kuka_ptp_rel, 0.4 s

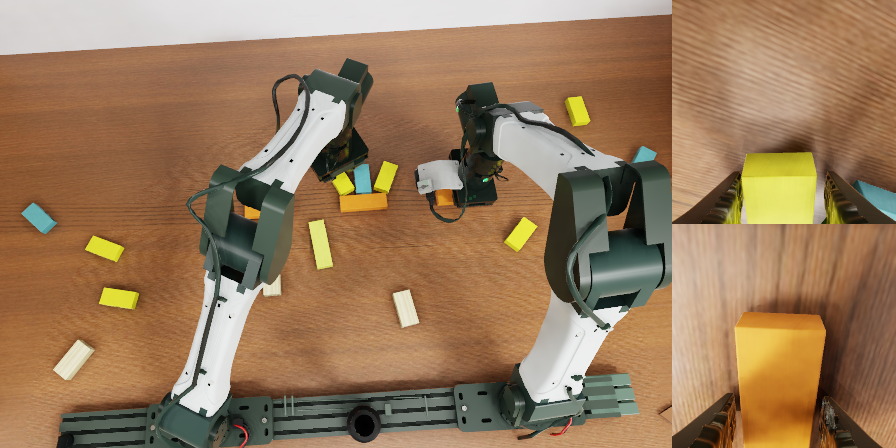R joints 5 119 79 -51 0 -86, 372 -214 13, 0 0 -100, 100 1 0, 41. L joints -28 147 127 -71 2 -53, 434 17 14, -1 -3 -100, 43 -90 2, 40. Camera 54 31 787, 33 -1 -94, -6 -100 -1

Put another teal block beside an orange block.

R: PTP_REL {A1 -0.16, A2 -4.74, A3 4.06, A4 -6.75, A5 0.68, A6 0.23}
R: GRIP(58.4)
L: PTP_REL {A1 0.04, A2 -0.82, A3 7.25, A4 -8.09, A5 -0.08, A6 0.06}
L: GRIP(58.0)
